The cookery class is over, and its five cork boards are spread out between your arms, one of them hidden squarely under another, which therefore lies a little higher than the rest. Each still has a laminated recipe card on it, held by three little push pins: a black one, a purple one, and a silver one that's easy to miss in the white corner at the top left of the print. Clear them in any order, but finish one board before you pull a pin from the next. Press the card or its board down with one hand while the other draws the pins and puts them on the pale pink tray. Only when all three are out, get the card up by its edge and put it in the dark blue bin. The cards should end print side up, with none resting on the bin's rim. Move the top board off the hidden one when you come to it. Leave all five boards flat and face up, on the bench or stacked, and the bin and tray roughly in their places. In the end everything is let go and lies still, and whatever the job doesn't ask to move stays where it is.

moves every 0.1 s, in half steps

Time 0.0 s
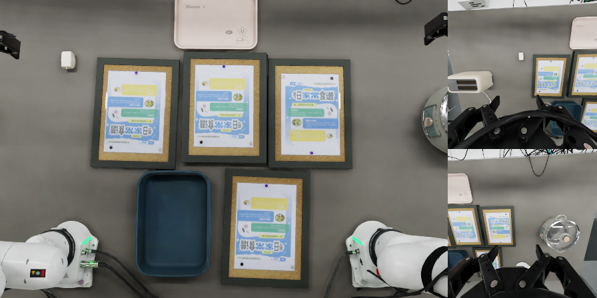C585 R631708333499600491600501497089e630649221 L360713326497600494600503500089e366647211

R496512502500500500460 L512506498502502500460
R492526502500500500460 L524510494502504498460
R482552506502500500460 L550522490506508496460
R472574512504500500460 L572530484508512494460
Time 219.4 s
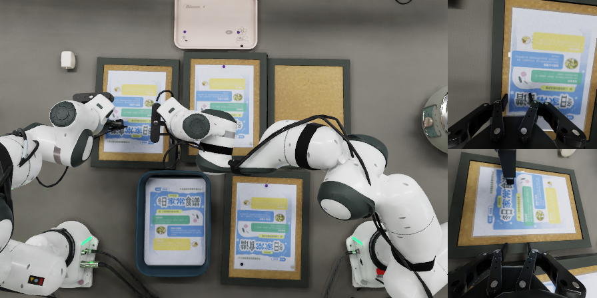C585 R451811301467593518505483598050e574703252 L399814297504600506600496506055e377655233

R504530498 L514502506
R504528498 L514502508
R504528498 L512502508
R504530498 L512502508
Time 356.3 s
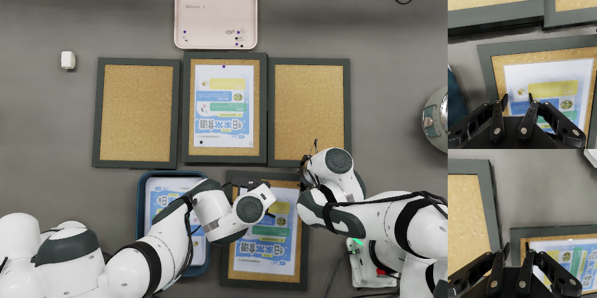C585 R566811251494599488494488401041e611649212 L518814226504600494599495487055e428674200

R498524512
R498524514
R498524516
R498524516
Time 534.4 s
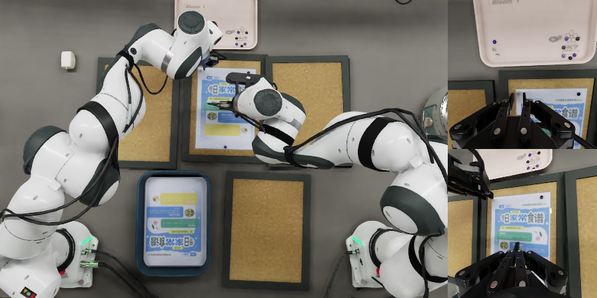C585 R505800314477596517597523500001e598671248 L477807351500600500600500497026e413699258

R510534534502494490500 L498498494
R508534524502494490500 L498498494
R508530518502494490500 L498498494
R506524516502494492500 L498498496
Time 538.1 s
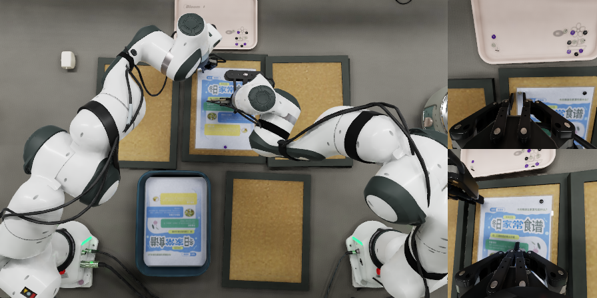C585 R507809319481597518598518503001e594677252 L476810349499600498600501497026e413699258

R502518496 L508512510
R500518496498502500500 L508512512
R500518496 L508512510
R498518496 L506510508
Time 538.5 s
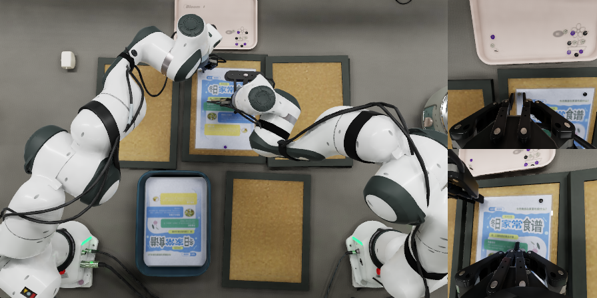C585 R507810319482597518598518503001e594678252 L477811349500600499600500497026e413700258

R498518496 L506506508
R498516498 L504500506
R498516498 L504496506
R496516498 L502496504
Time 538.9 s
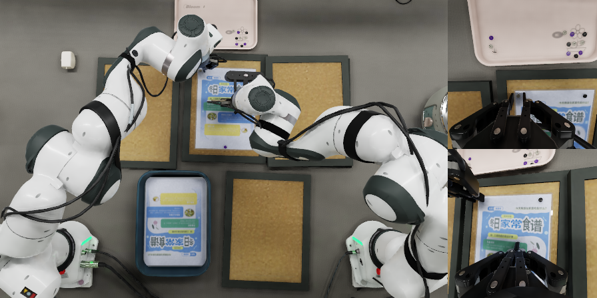C585 R507811319482597518598518503001e594678252 L477812350500600500600500497026e413701258

R496514498
R496512498
R494510500 L498500498
R494508502 L496500498
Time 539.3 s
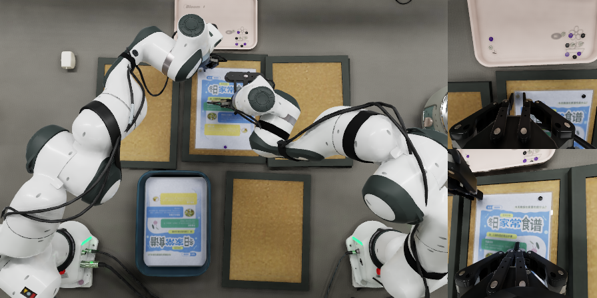C585 R507812318482597518598517503001e594678252 L478812351501600500600499497026e413701258

R494506502 L496500498
R494504502
R494502502
R496504502
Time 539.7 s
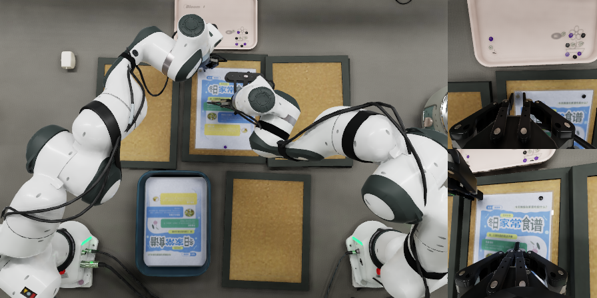C585 R507812318482597518598518503001e593678253 L478812350500600500600500497026e413701258

R496504502
R498504502
hold
hold
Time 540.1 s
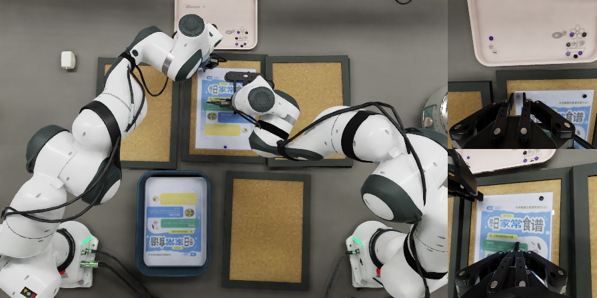C585 R507812319482597518598518502001e593679253 L477812350500600499600500497026e413701258

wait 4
R502502498 L502500498
L500500498
R502504498 L500502498
R502506498 L500504498
R502508498 L500504498
R502510498 L500506498
R502512498 L500506498
R502514498 L500508498
R502514498 L500510498
R502514498 L500512498
R502514498 L500514500
R502514498 L500514500
R502514498 L500512500
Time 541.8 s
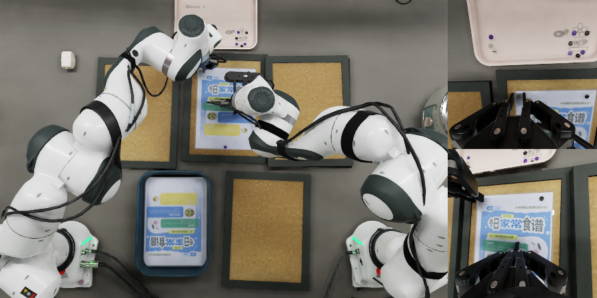C585 R506812319481597518598518502001e593679253 L477813350500600499600500497026e413702259

R502514498 L502510502
R502514498 L502510502
R502514498 L502510502
R502514498 L502510504
R502514498 L502510504
R502514498 L502508504
R502514498 L502508504
R502514498 L502508504
R502514498 L502508504
R502514498 L502508504
R502514498 L502508504
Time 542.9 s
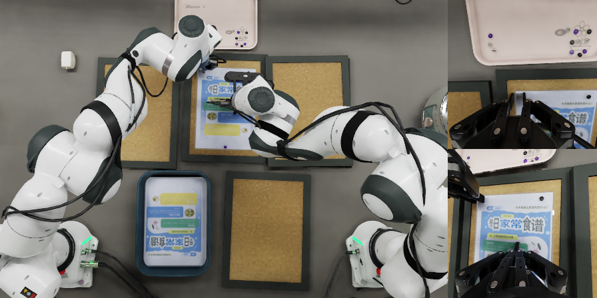C585 R506812319481597518598518502001e593679253 L477813350500600499600500497026e413702259

R502514498 L502508504502500500474
R502514498 L502508502502500500474
R502514498 L500508502502500500474
R502514498 L498508498500500502489
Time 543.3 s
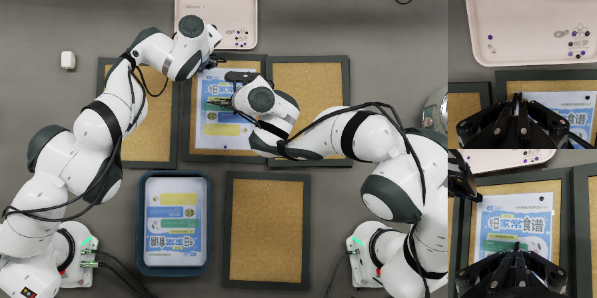C585 R506812319481597518598518502001e593679253 L477813350500600500600500497009e414702259

R502514498 L500508498500500502491
R502514498 L500508498500500502491
R502514498 L500508498500500502491
R502514498 L500508498
R502514498 L500508498
R502514498 L500508498
R502514498 L500508498
R502514498 L500508498
R502514498 L500508498
R502514498 L500508498
R502514498 L500508498
R502514498 L500508498
R502514498 L500508498
R502514498 L500508498
R502514498 L500508498
R502514498 L500508498
R502514498 L500508498
R502514498 L500508498
R502514498 L500508498
R502514498 L500508498
R502514498 L500496498
R502514498 L500484498
R502514498 L500468498
R502514498 L498450498
R502514498 L498432500502500500491
R502514498 L498414504
R502514496 L490400530508500496491
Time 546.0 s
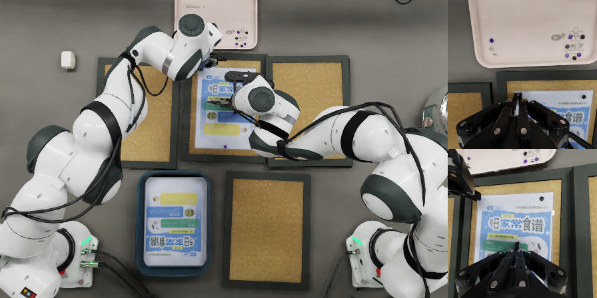C585 R506812319481596518598519502001e593679253 L478810352501600501600499497009e413701258

R502514496 L482396556512500494491
R502514496 L472416572514500492491
R502514496 L470442584516500490491
R502514496 L470464588514498488491
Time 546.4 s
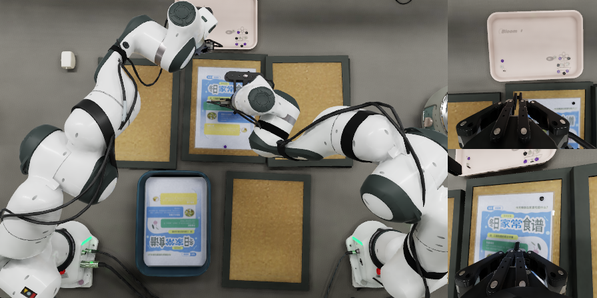C585 R506812319481596518598519502001e593679253 L474801363504599510600497497009e411699259

R502514496 L478476566510498490491
R502514496 L484490570512500490491
R502514496 L490500574514500490491
R502514496 L492504576514500488491
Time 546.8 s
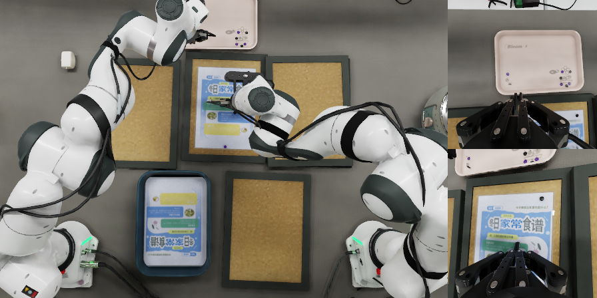C585 R506812319481596518598519502001e593679253 L471801374508598517600493496009e409702262

R502514496 L494516560510500490491
R502514496 L496524542506500492491
R502514496 L502516524504500494491
R502514496 L506512514
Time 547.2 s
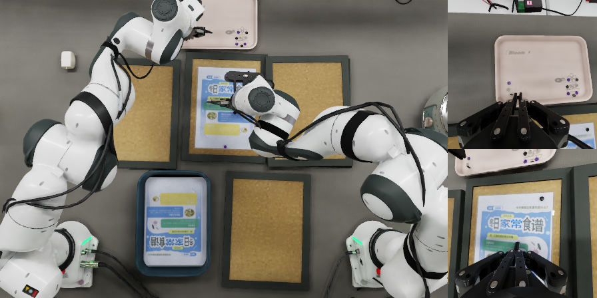C585 R506812319481596518598519502001e593679253 L469808379510597521599491496009e408708264

R502514496 L508506510
R502514496 L506500508
R502514496 L506498508
R502514496 L506496508
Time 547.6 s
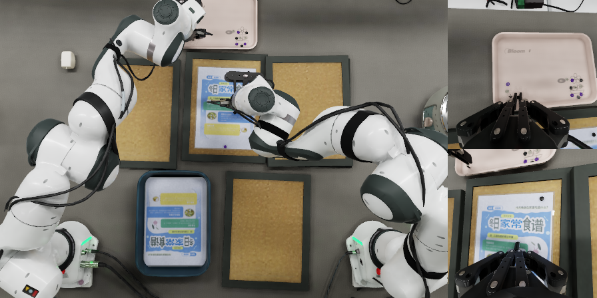C585 R506812319481596518598519502001e593679253 L469811380510597521599491496009e409711265

R502514496 L506496506
R502514496 L504498506
R502514496 L504496506
R502514496 L504490506
